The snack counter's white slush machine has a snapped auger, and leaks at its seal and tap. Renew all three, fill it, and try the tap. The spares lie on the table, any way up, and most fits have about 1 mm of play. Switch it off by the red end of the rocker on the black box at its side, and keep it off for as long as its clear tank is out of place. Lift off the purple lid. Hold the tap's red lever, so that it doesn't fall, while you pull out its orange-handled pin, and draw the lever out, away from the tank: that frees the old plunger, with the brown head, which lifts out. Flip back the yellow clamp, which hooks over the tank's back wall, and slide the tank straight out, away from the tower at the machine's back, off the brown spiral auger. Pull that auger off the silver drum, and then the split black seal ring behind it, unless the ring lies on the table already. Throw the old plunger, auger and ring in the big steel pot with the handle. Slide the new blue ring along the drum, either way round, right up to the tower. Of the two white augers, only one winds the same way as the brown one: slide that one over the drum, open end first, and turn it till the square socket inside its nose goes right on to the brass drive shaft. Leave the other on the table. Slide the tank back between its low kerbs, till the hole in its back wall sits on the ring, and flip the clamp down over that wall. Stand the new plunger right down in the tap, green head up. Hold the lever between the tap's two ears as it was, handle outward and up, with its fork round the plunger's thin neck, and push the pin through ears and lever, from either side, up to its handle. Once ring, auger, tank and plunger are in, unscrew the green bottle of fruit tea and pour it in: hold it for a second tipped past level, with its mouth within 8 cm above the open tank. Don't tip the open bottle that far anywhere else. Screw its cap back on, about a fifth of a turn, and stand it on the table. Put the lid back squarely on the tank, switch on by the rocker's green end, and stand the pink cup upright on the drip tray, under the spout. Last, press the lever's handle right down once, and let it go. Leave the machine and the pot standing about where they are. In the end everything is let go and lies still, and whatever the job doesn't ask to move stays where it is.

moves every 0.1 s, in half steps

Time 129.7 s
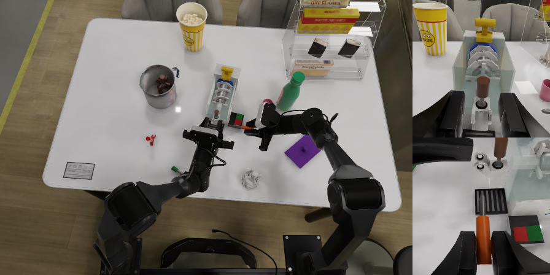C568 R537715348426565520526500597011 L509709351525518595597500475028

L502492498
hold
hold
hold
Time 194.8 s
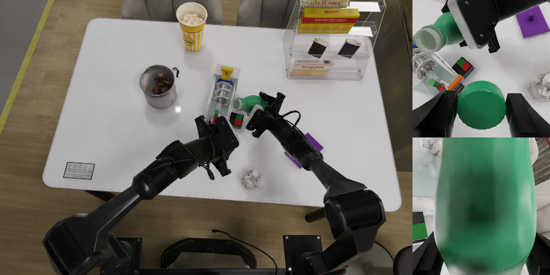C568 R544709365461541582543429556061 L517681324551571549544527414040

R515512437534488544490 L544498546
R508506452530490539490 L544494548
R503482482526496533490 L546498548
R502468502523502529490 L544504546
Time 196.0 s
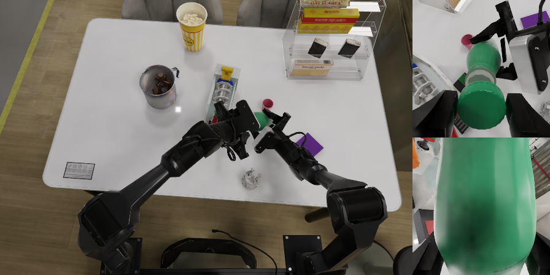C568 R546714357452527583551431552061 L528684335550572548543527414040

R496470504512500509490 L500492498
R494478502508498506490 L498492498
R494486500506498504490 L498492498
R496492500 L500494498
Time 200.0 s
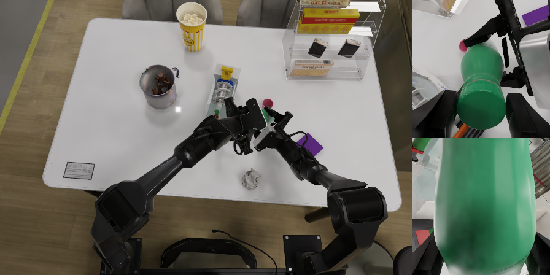C568 R546711357451521585554431548061 L534690341550573547535532412040

L506504500540550534490
L506502502552564544490
L504502502563578555490
L502502500569586561490
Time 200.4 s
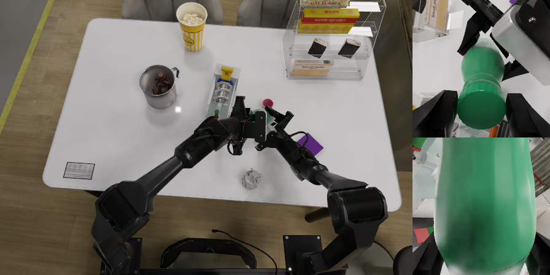C568 R547711357452522585554431548061 L535690342551572547491559420040

R494500500 L500504498569586563490
R494498498 L500502498567582561490
R494498498 L500502498556570551490
R494498498 L500502498552564546490
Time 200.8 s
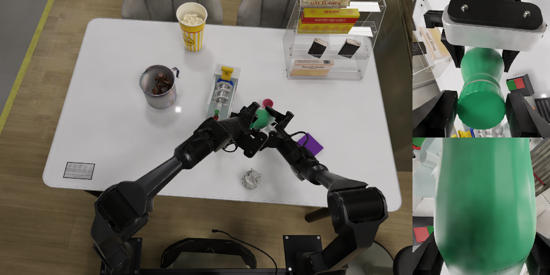C568 R547711358452522585554431548061 L535690341551572547443569456040

R494498498 L498502498542552538490
R494498500 L496504498534542532490
R496500500 L494504498521526523490
R496502498 L496506498517520519490
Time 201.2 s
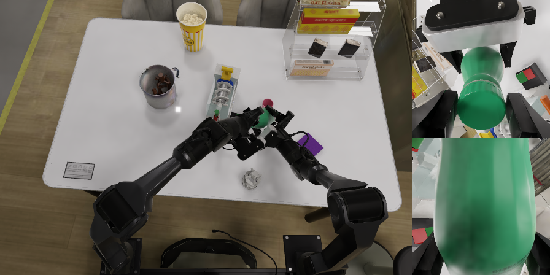C568 R548710358452521585555431547062 L535690342552571548432568472040

R496502498 L496508496515518519490
R496502498 L496508496515518517490
R496504498 L494506496515518517490
R496504498 L492502494515518517490
R496502498 L494502494515518517515
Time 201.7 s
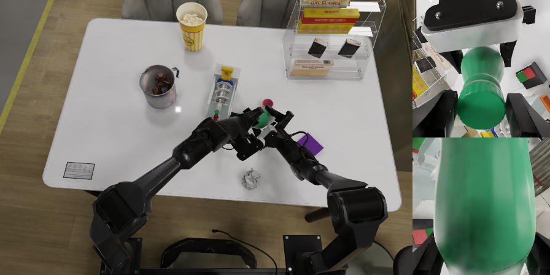C568 R547710358452520585555431547062 L535689342551571548431567474042

L494504494515518517515
L496504494509512512511
R514502507 L500500492
R520500509498508500490 L502498492
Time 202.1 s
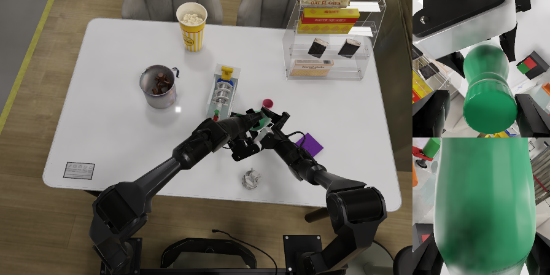C568 R544711356448521583552430550062 L534690342550572549423563486054

R518500507498506500490 L502498492496496496500
R514500507 L502498492496496496500
R512498507 L487486479494498500500
R508496506 L472474467
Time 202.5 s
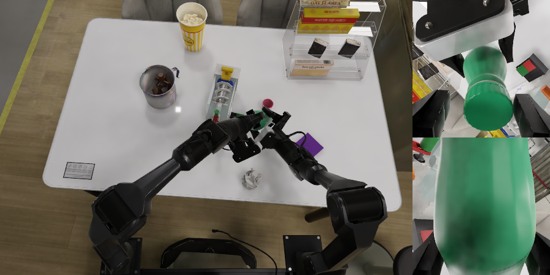C568 R545711357450523584552431550062 L533689340550572548424563484054

R504496504 L460462460496498504500
R502496502 L458458458
L462456466498498502500
L467456472500500500500
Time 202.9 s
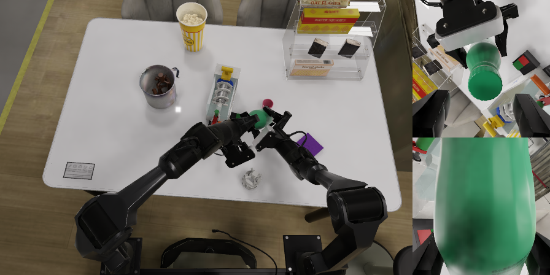C568 R546711357450522584552431549062 L528680334550572548425564484054

L479474483
L488494493
L494510498
L498514500
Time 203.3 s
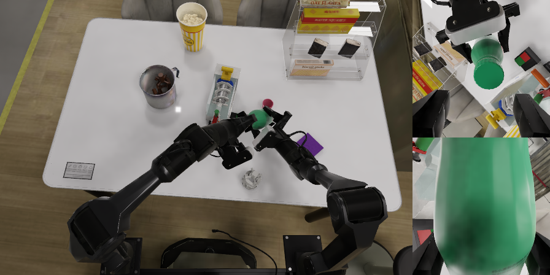C568 R546711357451522584553431549061 L526676333551571549425565484054

L498514500
L498514500
L498512502
L498510502
L500508502
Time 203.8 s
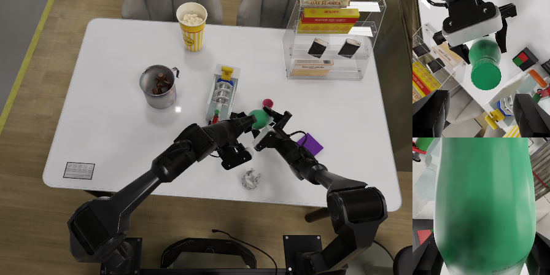C568 R546711357451522584553431549061 L526677332550571549424564485054

L500508502
L500506502
L500506502
L500504502
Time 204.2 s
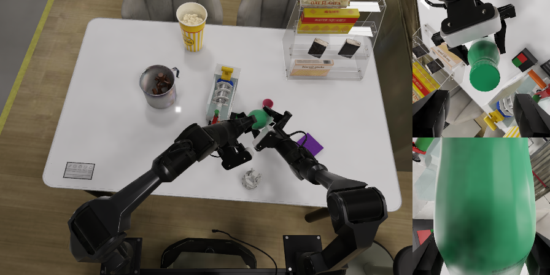C568 R546711357451522584553431549061 L526678332550572548424563484054

hold
hold
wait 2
R525496517495512512490 L484504511489488486500
R550492534489524523490 L469508519481476471500
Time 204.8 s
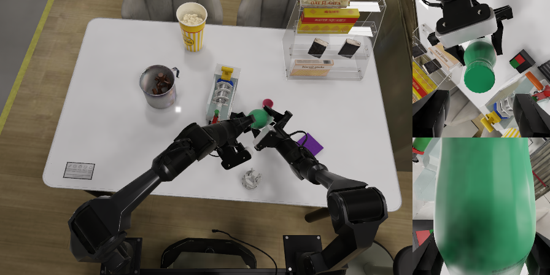C568 R547710358452521585555432549061 L525680333550573547426564480054

R581484556484538539490 L451516526468460457509
R601482571480548547490 L441510527461452446509
R610490579478552553490 L435508525455448442511
R612502581479552555490 L433508525453448440507
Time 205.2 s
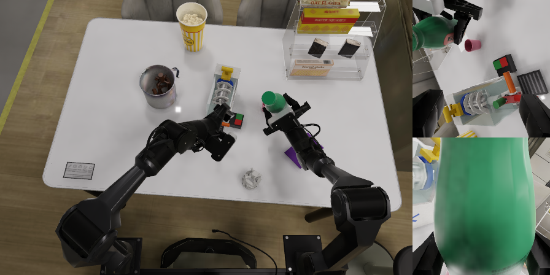C568 R560705368467518593578449538061 L515685337554571545447570452066

R610518579479550555490 L435510523451448440509
R610528579479550555490 L437512523451448440506
R604534575478548551490 L441514517449450442509
R599536571480546549490 L442516511447452442506
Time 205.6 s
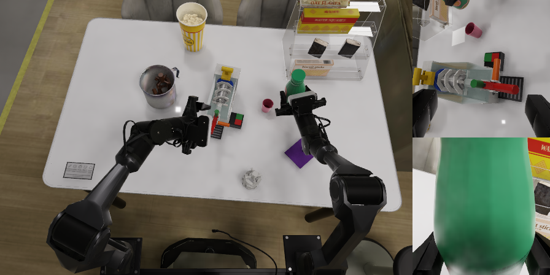C568 R580709383492523597598482512061 L501690342561566544492561421078

R579546556484536539490 L446516507447456440509
R562554541487528531490 L450514502445458438506
R535560522491516518490 L454510502445460438508
R514562509494508508490 L456506504445460437505
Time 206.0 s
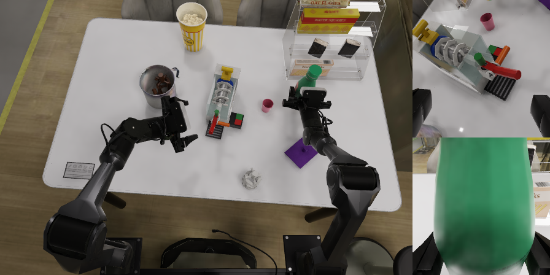C568 R590718389504529596600500496061 L491694345566560546526539412087

R502536504 L451508512451458442500
R496508502 L447512521455458446500
R494486502 L451516522464462458500
R494480502506496496490 L457516520470468467500
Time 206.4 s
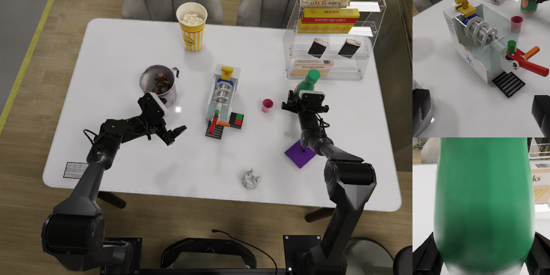C568 R591725389506532595600502493061 L477696351563554555560511421089

R494480502504496496490 L482508507481482477500
R492482500 L502502498487494481500
R494484500 L516500491491502484500
R494484500 L522498489493506486500
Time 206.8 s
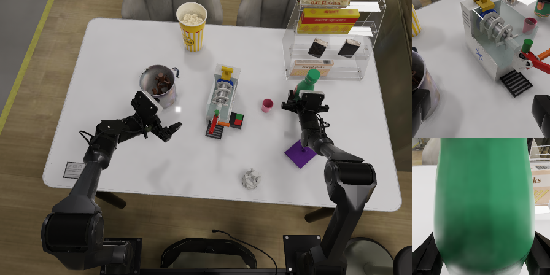C568 R591725389505531595600502494061 L474697352561554558566506425089

R494486500 L522498489493508486500
R496492500 L522498489493506486500
L520496489495508488500
L516496489496506492500
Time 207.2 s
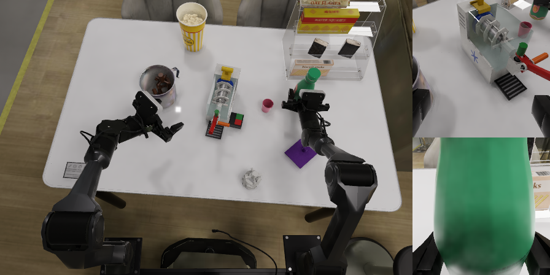C568 R590723389505530595600501495061 L475697351564553556566501425089

L510498492498506496500
L506500496
hold
hold
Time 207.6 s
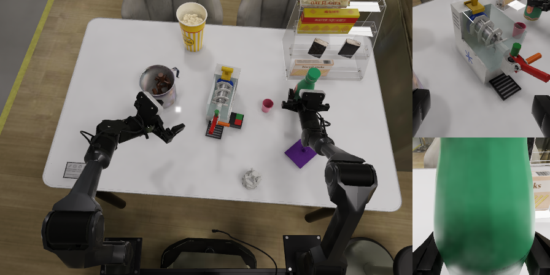C568 R590723389505530595600501495061 L476697351565552555564500423089

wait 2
R500504502502500500490
R502506502
R502512502
R500520502
R498522500
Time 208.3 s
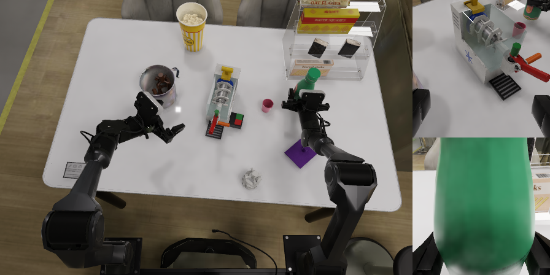C568 R590723389505529596600501495061 L476697351565552554564500423089

R500526500
R500526500
R500528500498500502490
R500528498
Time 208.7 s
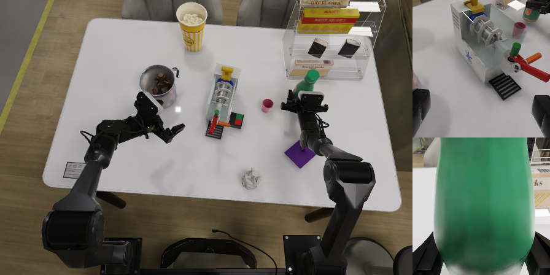C568 R590726389505529596600501495061 L476697351565552554564500423089

R500520498
R500514498
R500512498
R500512498
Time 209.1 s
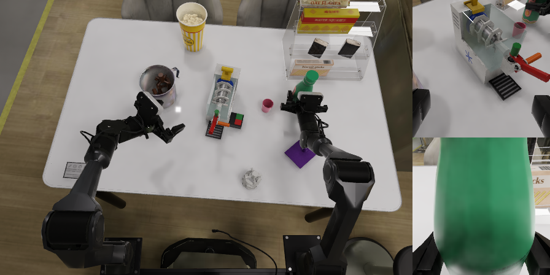C568 R590726389504529596600500495061 L476697351565552554564500423089

R500512498
R500512498
R500510498
R500506498
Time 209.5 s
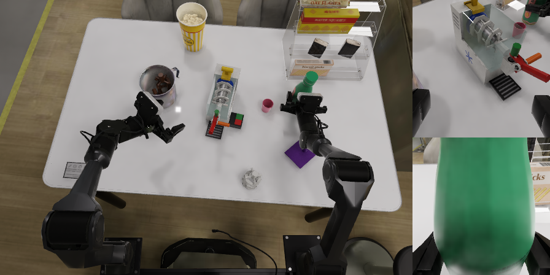C568 R590728389504530595600501495061 L476697351565552555564500423089

hold
hold
R500502500498500500529
R500502500498500500529
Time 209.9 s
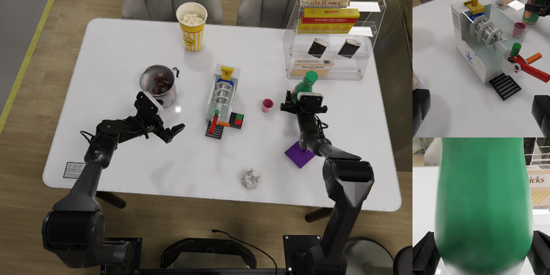C568 R590726390504527596600501495078 L476697351565552555564500423089

R500504500496500500520
R500522494490500500500
R500528494490500500500
R500526494490500500500
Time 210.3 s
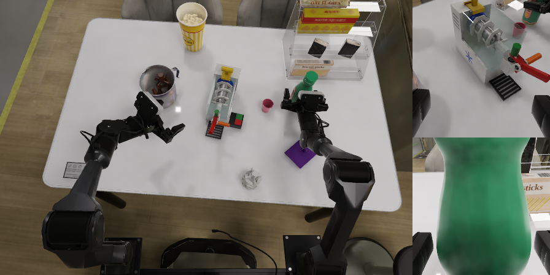C568 R590725390504527596600501495089 L476697351565552555564500423089

R500522494492500500500
R496528464486500501500
R493532432482500501500
R492518406482500501500
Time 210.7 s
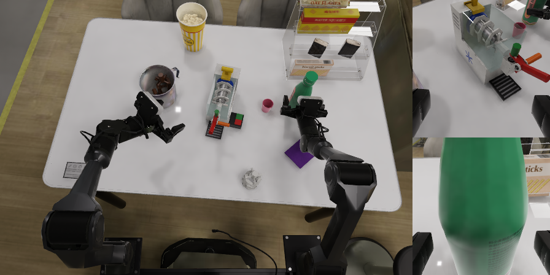C568 R590729383504534594600501495089 L476697351565552555564500423089

R493496396488500501500
R502508376476502501500
R509530357464504502500
R515538347458506502479
